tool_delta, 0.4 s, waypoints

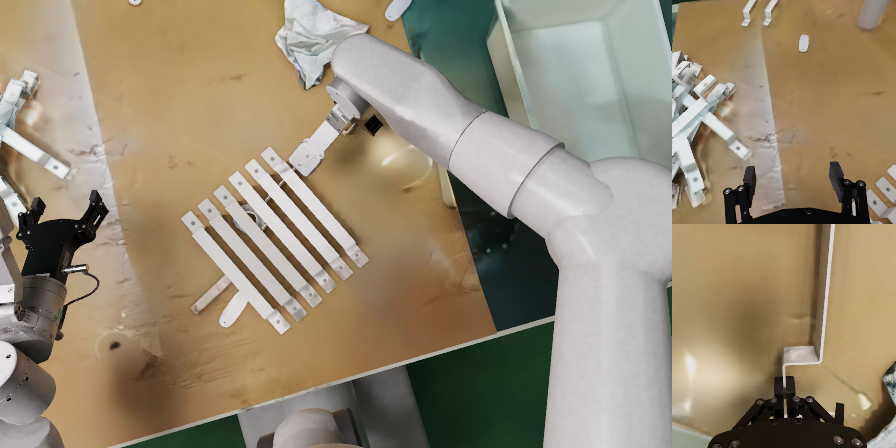R 75 846 242, 5 100 6, -76 0 65, 2. L -342 671 69, -11 60 80, 99 0 14, 71. Camera 874, 4 100 6, 100 -4 0

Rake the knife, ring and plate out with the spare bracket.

R561509495500500500498
